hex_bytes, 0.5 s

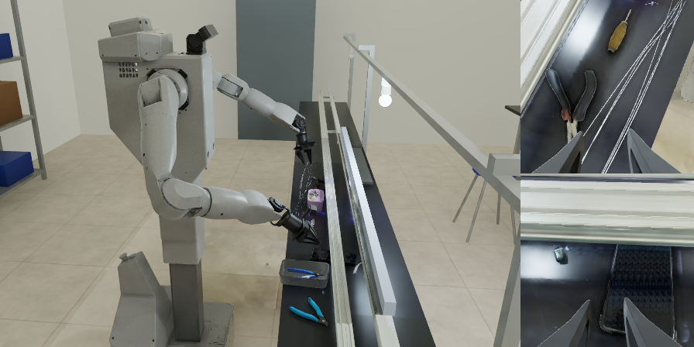R 210 828 1533, 80 59 -3, -4 0 -100, 28. L 249 771 2281, 18 85 -50, -95 1 -32, 37. Base. Head 0 57. Camera 880, 0 34 94, 100 0 0

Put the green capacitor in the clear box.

7BB6638B78818C5797A13800800800800800800941800800800800800
